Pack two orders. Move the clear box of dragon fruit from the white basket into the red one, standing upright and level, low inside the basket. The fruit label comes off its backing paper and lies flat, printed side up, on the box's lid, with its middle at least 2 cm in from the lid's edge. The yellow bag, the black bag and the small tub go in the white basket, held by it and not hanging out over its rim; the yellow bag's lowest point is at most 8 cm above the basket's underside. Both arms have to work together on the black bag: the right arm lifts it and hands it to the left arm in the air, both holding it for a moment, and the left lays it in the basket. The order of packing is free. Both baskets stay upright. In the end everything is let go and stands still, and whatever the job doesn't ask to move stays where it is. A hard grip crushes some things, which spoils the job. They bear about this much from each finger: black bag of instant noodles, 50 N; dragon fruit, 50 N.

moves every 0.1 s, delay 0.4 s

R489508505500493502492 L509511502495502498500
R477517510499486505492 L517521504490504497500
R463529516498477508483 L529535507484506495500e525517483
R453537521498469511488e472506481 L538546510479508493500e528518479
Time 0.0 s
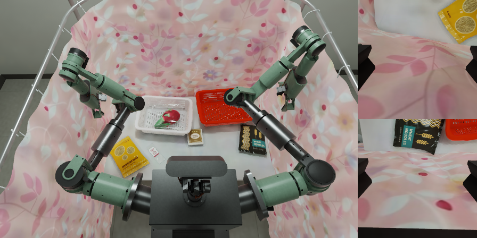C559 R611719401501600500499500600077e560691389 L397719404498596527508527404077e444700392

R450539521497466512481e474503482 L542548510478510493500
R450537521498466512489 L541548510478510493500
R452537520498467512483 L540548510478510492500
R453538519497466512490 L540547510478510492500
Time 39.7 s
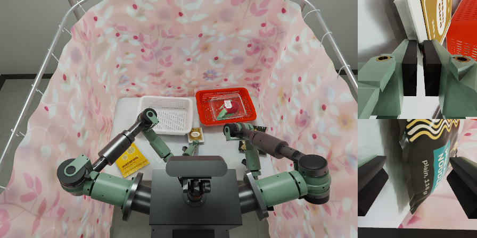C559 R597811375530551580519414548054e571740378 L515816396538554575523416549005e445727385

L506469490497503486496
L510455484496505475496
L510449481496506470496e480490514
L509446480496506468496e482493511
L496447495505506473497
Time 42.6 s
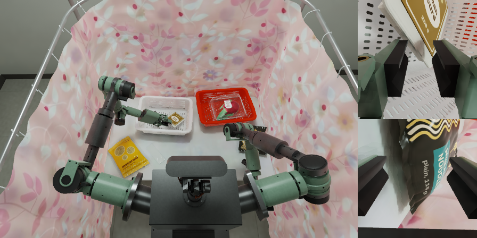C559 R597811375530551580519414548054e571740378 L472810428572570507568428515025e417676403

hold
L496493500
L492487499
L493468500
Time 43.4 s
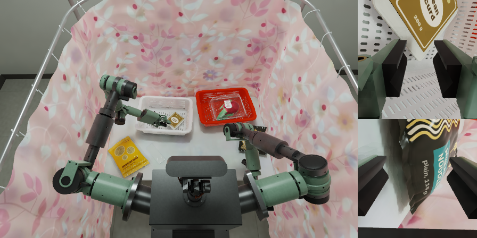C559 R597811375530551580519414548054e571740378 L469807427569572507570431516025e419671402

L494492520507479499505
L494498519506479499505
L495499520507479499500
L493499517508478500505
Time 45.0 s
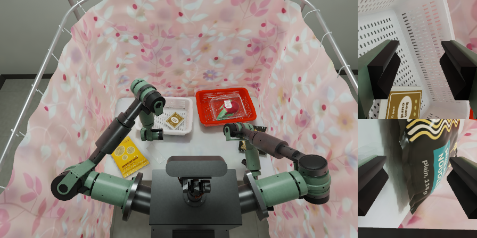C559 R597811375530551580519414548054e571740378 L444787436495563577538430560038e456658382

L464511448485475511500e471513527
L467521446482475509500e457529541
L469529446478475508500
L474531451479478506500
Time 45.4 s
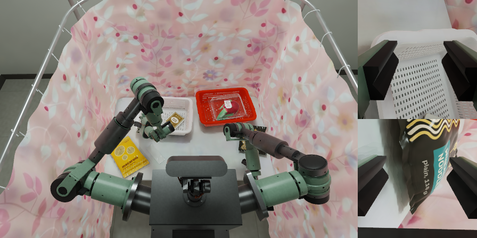C559 R597811375530551580519414548054e571740378 L425786414454569555525450583042e454654381

L478532454481479505500
L482528463484483504500e465548522
L485525468486486504500e467546517
L489521479491491503500
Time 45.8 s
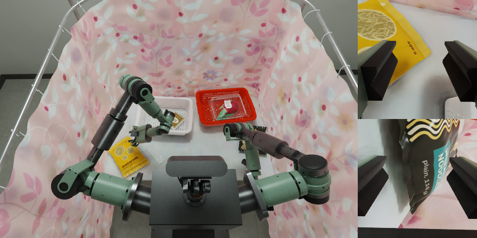C559 R597811375530551580519414548054e571740378 L412796392432572514498479598043e441666393

L494518488495495501500
L498515494
L499514498
L500510500
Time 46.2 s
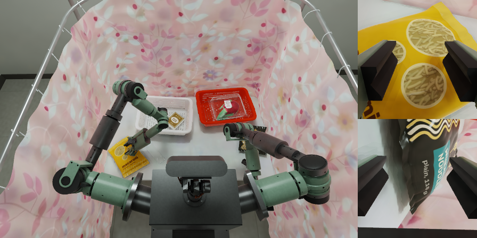C559 R597811375530551580519414548054e571740378 L406807379428567485478498597043e430682401

L500508499
L500504499e494508502
Le494505502
L501502500
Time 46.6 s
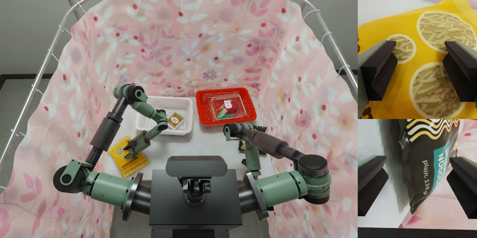C559 R597811375530551580519414548054e571740378 L405812378428567482476500597043e429689401

hold
hold
hold
L498501495500504499500
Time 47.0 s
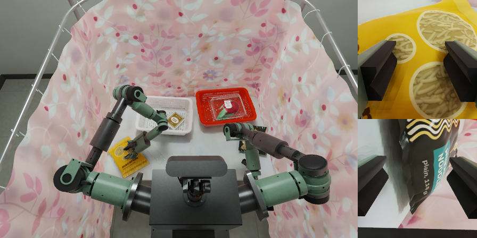C559 R597811375530551580519414548054e571740378 L405812378427566482476501597043e428691402

L497501490500509499500
L495502484500514500500
L494502478500518500500
L494501477500519499500e519510493
L494501477500519499500e515517493
L494502476499519499500
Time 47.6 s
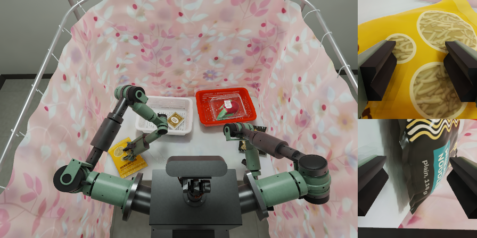C559 R597811375530551580519414548054e571740378 L403812375425566492489500599044e432691400

L494502476499519500500
L494502478499518500500e518531487
L494502478499517499500e510538488
L496502481499513499500
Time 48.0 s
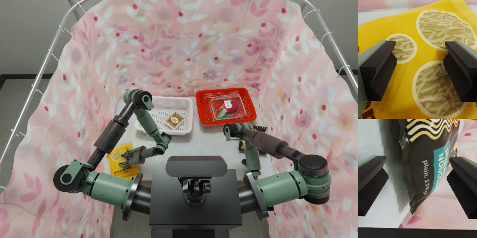C559 R597811375530551580519414548054e571740378 L399812365426566514518499598044e441696396

L498502486499510500500
L499494493500505500500e491517501
L500485497e477509511
L507483493508489498500
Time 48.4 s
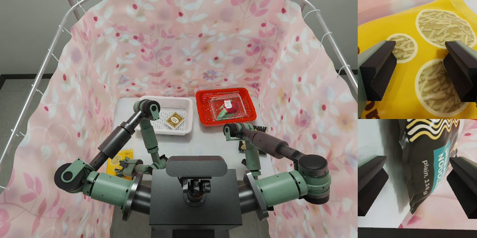C559 R597811375530551580519414548054e571740378 L396812357432566531541500591044e448706391

L515483489517478496500
L520489486522472494500e495507501
L521495485525469494500e493512500
L520498484524468494500
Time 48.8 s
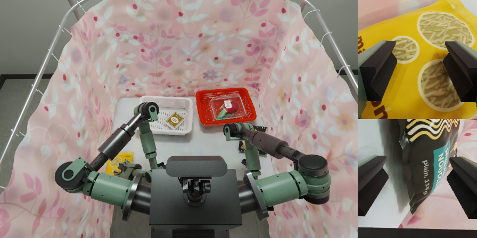C559 R597811375530551580519414548054e571740378 L397808353432566532538494592044e447712390

L520497485524468494500
L520497486524469494500
L520498486524470494500
L521499486523471495500
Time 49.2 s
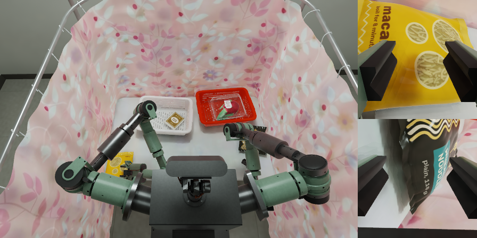C559 R597811375530551580519414548054e571740378 L407805347426563523491457590044e446713391

L521499486523471495500
L518505486522474495500e512489496
L516512487521477496500e516494492
L511515491516484498500
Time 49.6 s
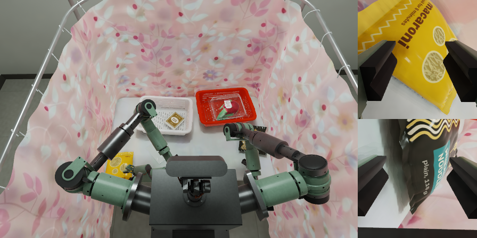C559 R597811375530551580519414548054e571740378 L415804341424564510450432553044e447712390

L505516493510491499500
L502508496504496500500
hold
hold
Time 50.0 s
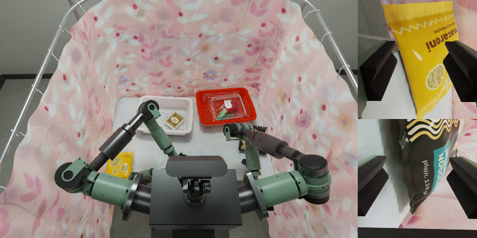C559 R597811375530551580519414548054e571740378 L422808335426567504434426509044e451711388

hold
hold
L498506500
L496512500
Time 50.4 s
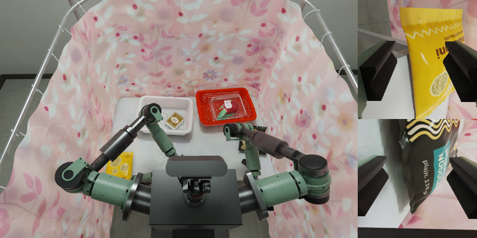C559 R597811375530551580519414548054e571740378 L423810334426567504433426504044e452713387

L493518499500502501500
L490523498500503502500
L485518498500503506508e493532491
L481511500501503509508e489537490
L480507499501503508508
L480504499500503507505
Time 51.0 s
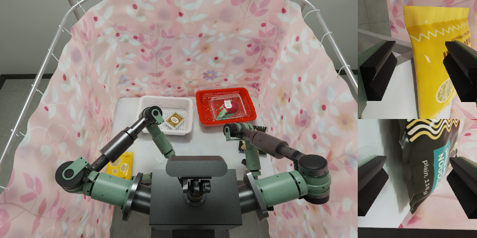C559 R597811375530551580519414548054e571740378 L420817334425566506435425505044e452719385

L480502500500503507500e486525494
L480502500501502507500e481527495
L488501499500501504491
L497499499500501502491
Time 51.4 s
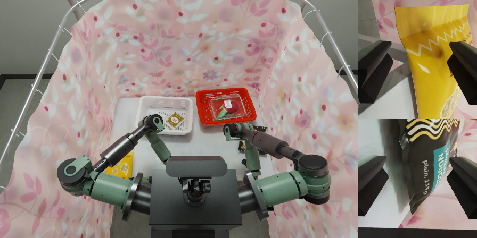C559 R597811375530551580519414548054e571740378 L411821335418556510444417507052e449730381

L502499499500501501482e490512498
L504499499500500500488e488513498
L503498497499500500482
L504498498499500500485
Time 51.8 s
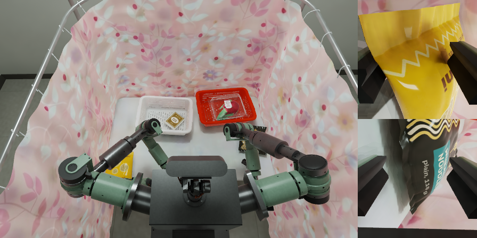C559 R597811375530551580519414548054e571740378 L406821335415550513450414507045e445738379

L505496500499500500478
L505496500499501499481e495504500
L504496499499501499476e494505500
L503496498499500500477
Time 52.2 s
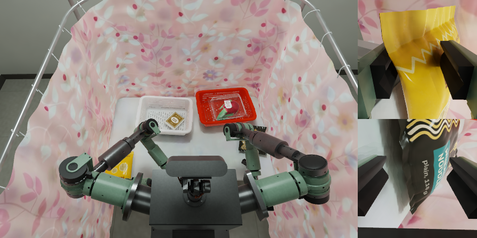C559 R597811375530551580519414548054e571740378 L407819335414549513452413506033e442740379

L504494499499500500477
L504493500499501500479
L503495500499501500475
L502497500499500500476
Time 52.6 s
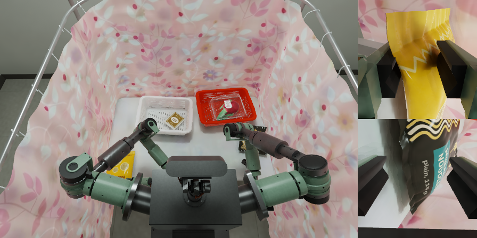C559 R597811375530551580519414548054e571740378 L409817335414549513451413505028e442741379

L501499500499500500477
L500501500499501499478
L501501500499501499479
hold
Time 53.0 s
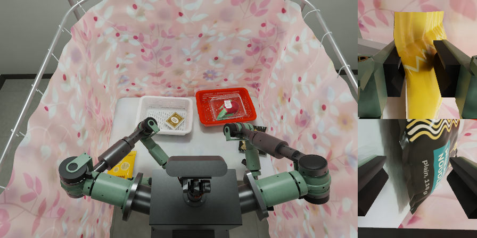C559 R597811375530551580519414548054e571740378 L410814335414549513451413505022e443740379

hold
hold
L501493500
L503485500
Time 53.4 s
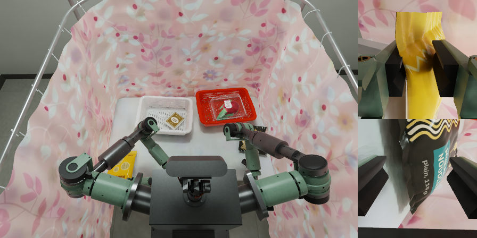C559 R597811375530551580519414548054e571740378 L410814334414549514451413506022e443739379

L504474503
L505465506499499501483
L504464518501497502486
L502465528503495502487e502454523
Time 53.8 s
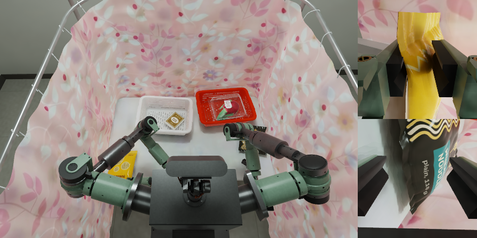C559 R597811375530551580519414548054e571740378 L410811334414550513451413506018e443737381

L501467535503494503488e501445525
L502468540503493503489
L503469542504493502490
L503470543504494502490e497445514
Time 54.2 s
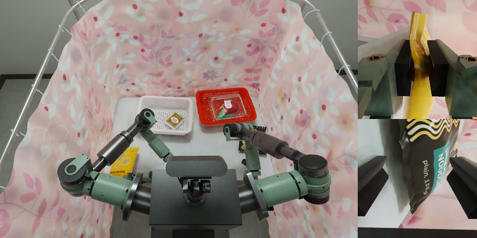C559 R597811375530551580519414548054e571740378 L413797341413549510451413505012e442726387

L507471544504498500490e506438509
L512472546506502497490
L516475545506506493490
L519476544505509491490e506440496
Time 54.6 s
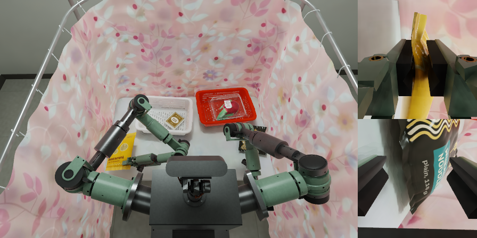C559 R597811375530551580519414548054e571740378 L414784358411545503455411499011e439706395

L523478544505512489490e510433490
L526478544507514487490
L528480543506517486490
L529482543506519485490e495440484
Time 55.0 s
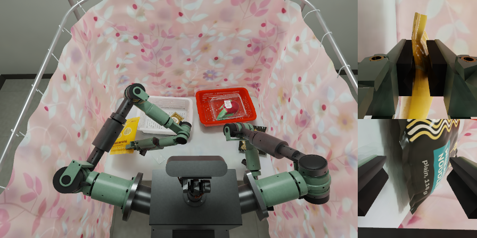C559 R597811375530551580519414548054e571740378 L421774377416553513446416498010e439683397

L530485544505522485490e494438480
L530484546505525487490
L527491545502529490491
L524497545501531493491e478466490
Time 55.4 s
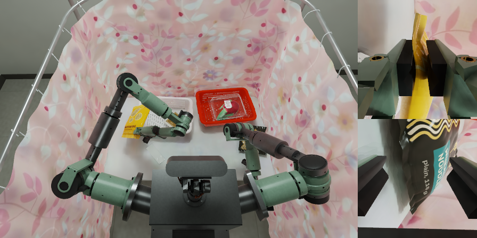C559 R597811375530551580519414548054e571740378 L433766395436567537430429508010e437660394

L518504540500532497491e485470488
L512508536499533503491
L508513531498532506491
L504517528498531508491
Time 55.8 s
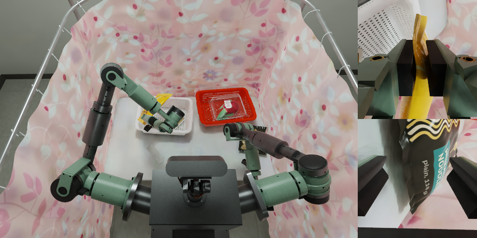C559 R597811375530551580519414548054e571740378 L445763414469574560430440538010e430643390

L502518526498530508491e476501506
L502518524498529508491e475501505
L502513519498522506491
L501510514499515504491
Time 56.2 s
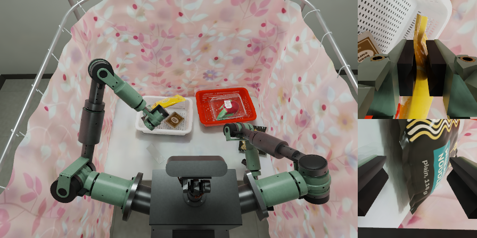C559 R597811375530551580519414548054e571740378 L450768428496574567465436568010e420638390

L501505507500507502491
hold
hold
hold
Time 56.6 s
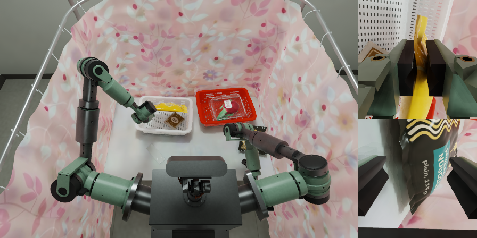C559 R597811375530551580519414548054e571740378 L450775436511576564498436577009e412639392

L498507501
L497515501499500499491
L495527499
L494535500498499499491
L494534499
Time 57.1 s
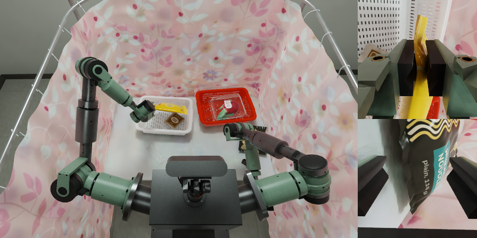C559 R597811375530551580519414548054e571740378 L450776437512576564498436577009e410642394

L496529499e489531512
L498523497497500500505e490522508
L498519494495500500500
L499515493493500501509
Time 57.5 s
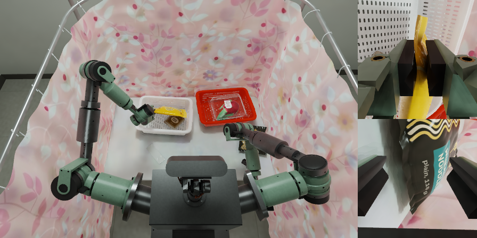C559 R597811375530551580519414548054e571740378 L448789437512578562497438579009e408652399

L499516489491501502500
L499514490491502502514
L500513492491501502500
L500510495492500502508
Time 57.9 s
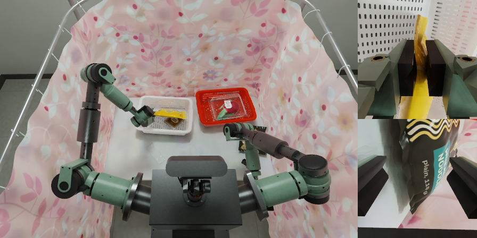C559 R597811375530551580519414548054e571740378 L447796437511581558494442582010e406658401

L500506500493500501500
L500505501495500501507
L500504501496500501506
L501502500498500500505e500500500
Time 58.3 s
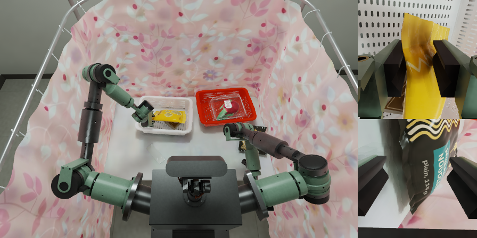C559 R597811375530551580519414548054e571740378 L446802433509588546498454589024e410656400

Le495502501
hold
hold
hold
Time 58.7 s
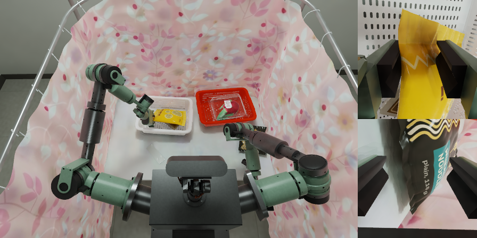C559 R597811375530551580519414548054e571740378 L447804433508591541499459591030e413654399

R501502503 L499494497
R502505507 L499488495
R504506512e520499510 L499475494
R505507516e527499512 L499464494
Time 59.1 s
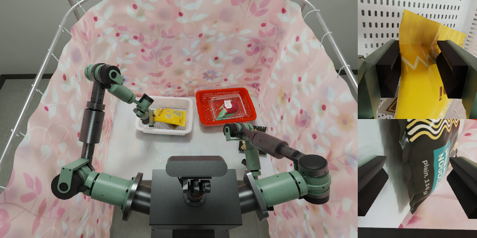C559 R597811375530551580519414548054e572740379 L447804433509591541499459591030e412653398

R507504516 L507456508509503501509
R506501515 L515451523517505503509
R505499515e519493511 L522451527520507502518
R505499515e523494511 L526452529521508500513
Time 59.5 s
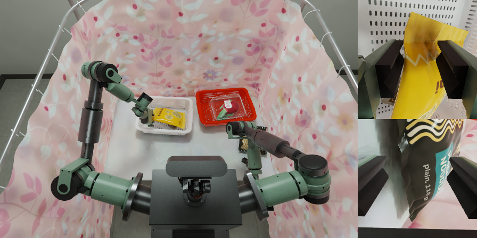C559 R599814380530551580518414548054e576739381 L446794430508591540499460592031e413646395

R504502507500501500490 L532465525522509496518
R500504500500500500490 L537476521522509492512
R499504496500500500480 L538489514519509490515
R499504495500500500489e513510497 L537496511517509488509e494555524
